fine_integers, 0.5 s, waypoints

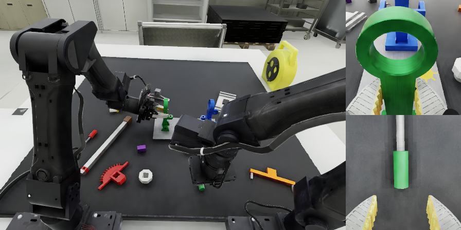R 108 -61 62, 16 2 -99, 13 -99 1, 39. L 356 63 89, 3 -96 -28, -100 -4 1, 22. Camera -155 38 522, 76 -1 -65, 2 -100 4
10791,-6056,6194,-31187,-2116,-2517,3883,35564,6347,8924,14485,-13847,10737,2184

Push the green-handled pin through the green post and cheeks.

11596,-5801,6108,-31263,-2323,-1290,3946,35553,6344,8931,14473,-13853,10751,0
